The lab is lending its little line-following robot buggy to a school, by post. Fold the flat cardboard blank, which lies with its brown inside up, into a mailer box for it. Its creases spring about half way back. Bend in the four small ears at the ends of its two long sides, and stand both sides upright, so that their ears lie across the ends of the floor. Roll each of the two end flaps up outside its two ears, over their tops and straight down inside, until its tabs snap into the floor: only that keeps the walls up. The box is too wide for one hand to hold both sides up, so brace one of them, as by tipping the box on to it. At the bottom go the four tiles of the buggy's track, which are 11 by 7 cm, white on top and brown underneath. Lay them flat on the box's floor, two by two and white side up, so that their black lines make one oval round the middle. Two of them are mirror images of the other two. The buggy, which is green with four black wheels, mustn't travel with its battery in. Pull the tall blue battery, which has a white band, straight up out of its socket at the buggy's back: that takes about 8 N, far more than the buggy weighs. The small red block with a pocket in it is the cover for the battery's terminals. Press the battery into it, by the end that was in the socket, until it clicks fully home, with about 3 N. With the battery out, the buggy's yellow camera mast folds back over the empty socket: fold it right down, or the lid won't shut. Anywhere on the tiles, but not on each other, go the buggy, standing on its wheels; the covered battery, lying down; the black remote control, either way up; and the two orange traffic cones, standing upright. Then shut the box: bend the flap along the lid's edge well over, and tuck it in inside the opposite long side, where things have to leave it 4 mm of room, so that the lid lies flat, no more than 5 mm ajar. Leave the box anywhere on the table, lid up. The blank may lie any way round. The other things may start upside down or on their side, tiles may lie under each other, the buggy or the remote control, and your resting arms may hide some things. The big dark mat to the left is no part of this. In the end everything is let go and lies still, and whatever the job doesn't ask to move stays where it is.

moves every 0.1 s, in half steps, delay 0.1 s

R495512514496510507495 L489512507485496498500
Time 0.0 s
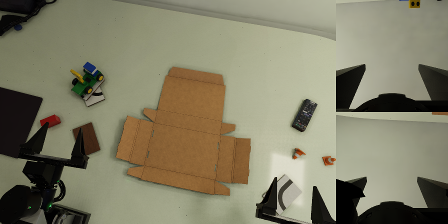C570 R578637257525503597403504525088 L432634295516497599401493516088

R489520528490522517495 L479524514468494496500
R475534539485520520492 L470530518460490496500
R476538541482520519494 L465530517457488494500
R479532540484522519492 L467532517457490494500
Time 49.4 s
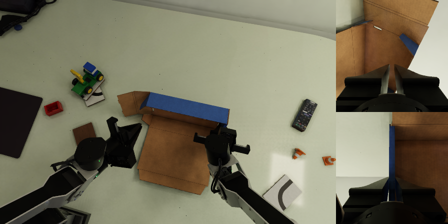C570 R545670305522557579403500526008 L479653300558543570490419558007

R498480509467500508492 L463458508476482486500
R497486505466500511492 L461462510474480486500
R497490503468500510492 L460466514473478484500
R497492503468502512492 L463468516473480484500
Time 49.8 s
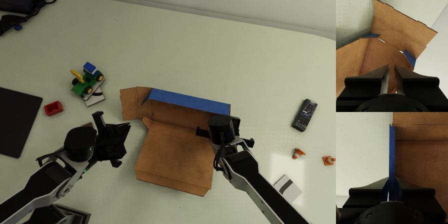C570 R545669304518577562403502526008 L471652301550556566477436573007

R496496501468502512492 L462472522474480486500
R498496499468502510492 L463476524474480488500
R497500497468502510492 L466484527472478489500
R495502495468502512492 L466494529468478490500
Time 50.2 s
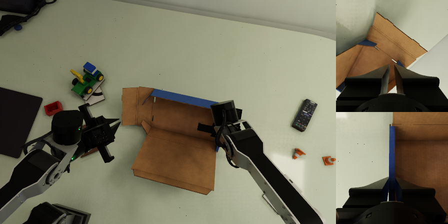C570 R545670301514591540404503526008 L463651303546567559462455581007

R497506495468502512492 L469496531468480490500
R496508493466502513492 L469498533468480490500
R496512491466500513492 L473504532468478490500
R496514491468500510492 L475508533468478490500
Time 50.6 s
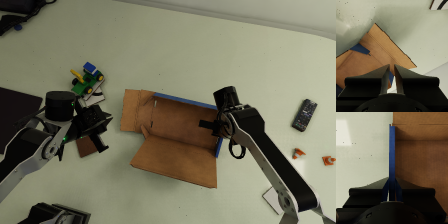C570 R545673298507599515404503527008 L457653307542578547448477583007

R495516489468500510492 L479514530468480490500
R495520487466502513492 L481518530468480490500
R495522487466502513492 L486524524466478490500
R497524486466500511492 L491528523466478490500
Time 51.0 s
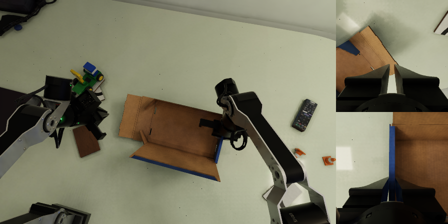C570 R544677293501599490404503528008 L452659311540585533436500577007

R495528487466500511492 L497530519466480490500
R496532485466502511492 L500532516468480490500
R498536490470500510492 L504532515468480490500
R499538494475500508492 L507534513466480490500
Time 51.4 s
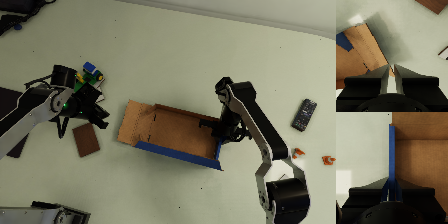C570 R544682289494594466404504527008 L451666313541590517426521564007

R499524502489500505492 L509534512466480490500
R499510504 L509534510469480491500
R500504506 L509530510471482491500
R499504504 L509524510475484492500
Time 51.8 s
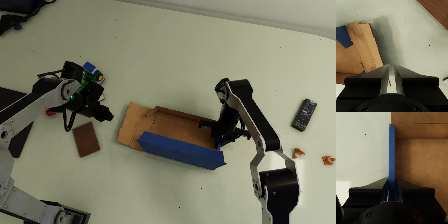C570 R543685289491590458404503527008 L453675313544590501420539546007

R499504504 L509516510482488492500
R499504504 L507504511490492494500
R499504504 L505502511493494496500
R499504504 L505502511493492496500
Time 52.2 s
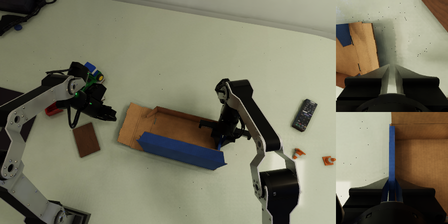C570 R543685289491590458404503527008 L453679313547588492418546534007

R499504504 L507504511492492494500
R499504504 L506504509492492494500
R499504504 L504504509490490494500
R501504504 L505500511493492496500
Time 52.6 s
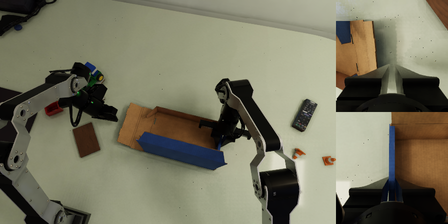C570 R543685289491590458404503527008 L454682313549586487418550526007

R500504502 L503496512
R499504502 L503490512
R499504504 L503488512
R499504504 L503486512
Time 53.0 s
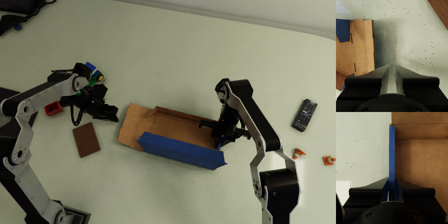C570 R543685289491590458404503527008 L454683313549586485417551523007

R499504502 L504488509
R499504502 L502490508
R501504504 L501492506
R501504504 L501494504
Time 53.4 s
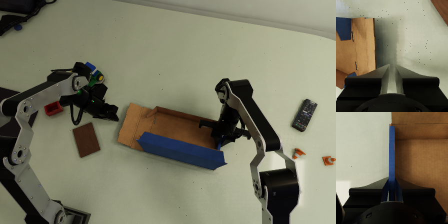C570 R543685289491590458404503527008 L455683314550585486418552522007

R499504502 L501494504
R499504502 L500494502
R499504504 L500496502
R499504504
R500504502
R500504502
R499504504 L518518491
R499502504 L535538485
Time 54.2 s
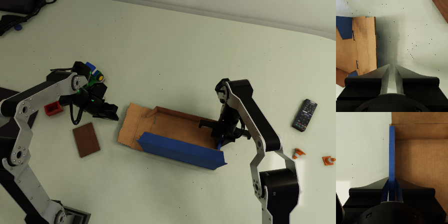C570 R543685289491590458404503527008 L455682315551585487418552522007

R499504504 L551538474
R499504504 L559530472
R499504504 L561516474
R500504502 L561506474
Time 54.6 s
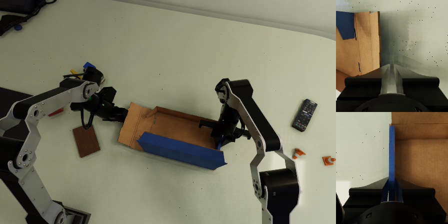C570 R543685289491590458404503527008 L464686313551585489417552522007

R500504502 L558488475
R499504502 L552474478
R499502504 L549460483503504505500
R499502504 L546456486505504511500
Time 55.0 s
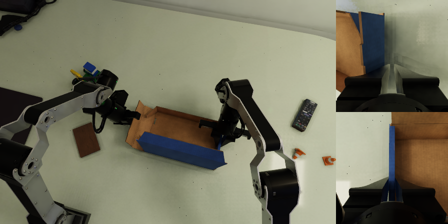C570 R543685289491590458404503527008 L473685309550586487417551521007

R499504504 L548450486503506503505
R499504504 L548448488500504492505
R499502504 L543454489501502496519
R500504502 L539462490503504505517
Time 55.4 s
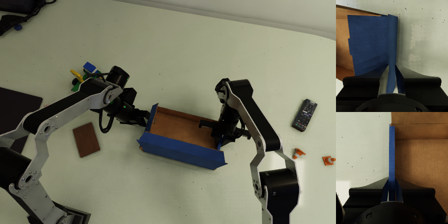C570 R543685289491590458404503527008 L481676307548587487416550521014

R500504502 L532490490506504517525
R499504504 L525512492507504521517
R499502504 L516520492504504517509
R499504504 L512522491502504514500
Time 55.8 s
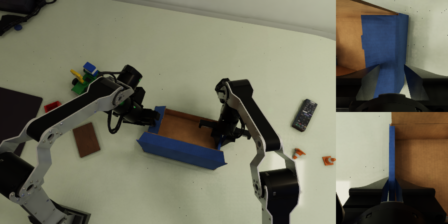C570 R543685289491590458404503527008 L486673306540591491412541524040

R500504502 L508528492502502514500
R500504502 L506530492500502515500
R499504504 L506530492500502515500
R499502504 L504530493500502515500
